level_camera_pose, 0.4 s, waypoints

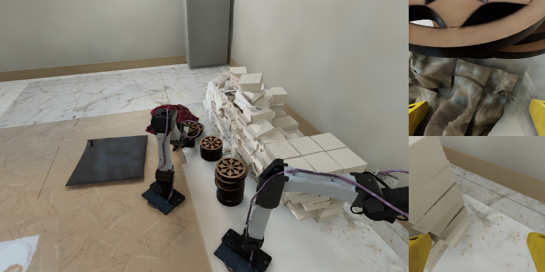R 552 620 484, 53 54 65, 76 3 -65, 94. L -129 901 1152, 18 65 74, 97 -1 -23, 94. Camera 919, 0 60 80, 100 1 0
R638655371553554565576503435094 L468725538518565574597499477094

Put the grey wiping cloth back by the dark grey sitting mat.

L467726539516564575598500479094
